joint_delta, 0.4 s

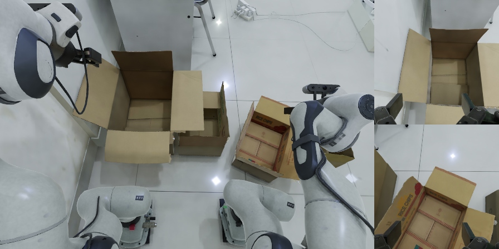R joints -17 -50 -20 -152 0 128 -32, 349 -470 404, 49 0 -87, -3 -100 -1, 88. L joints 2 -46 5 -109 0 92 5, 350 316 684, 49 -1 -87, 2 -100 2, 88. Camera -116 20 1165, 47 -3 -88, -2 -100 2

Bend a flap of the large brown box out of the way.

R544542486543552442507500
